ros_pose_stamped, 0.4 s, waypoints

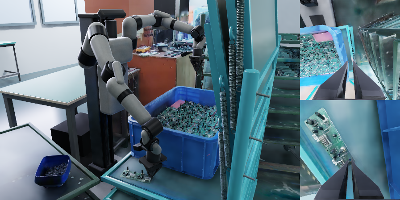R 426 -266 17, -16 6 -99, 25 97 2, 8. L 278 460 313, 1 4 -100, 6 100 4, 14. Camera 916 -975 666, -54 77 -34, 82 57 0
right_pose: {position: {x: 0.4259, y: -0.2665, z: 0.0167}, orientation: {x: -0.126, y: -0.988, z: -0.021, w: 0.082}}
right_gripper: {position: 0.0082}
left_pose: {position: {x: 0.2782, y: 0.4603, z: 0.3126}, orientation: {x: 0.029, y: 0.999, z: 0.018, w: 0.007}}
left_gripper: {position: 0.0135}

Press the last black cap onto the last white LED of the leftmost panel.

right_pose: {position: {x: 0.4265, y: -0.2655, z: 0.0157}, orientation: {x: -0.123, y: -0.989, z: -0.022, w: 0.081}}
right_gripper: {position: 0.0201}
